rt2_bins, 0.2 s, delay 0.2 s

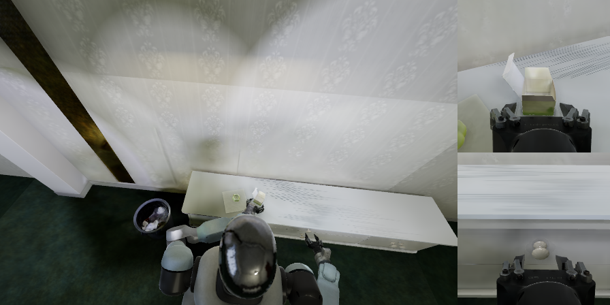R 360 -504 231, 83 -1 -56, -2 -100 0, 58. L 505 -132 339, 73 -37 -58, -45 -89 0, 80. Camera -76 48 1556, 63 4 -77, 10 -99 3

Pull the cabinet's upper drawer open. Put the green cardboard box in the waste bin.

0 132 128 126 128 128 127 132 131 127 126 128 128 128 72
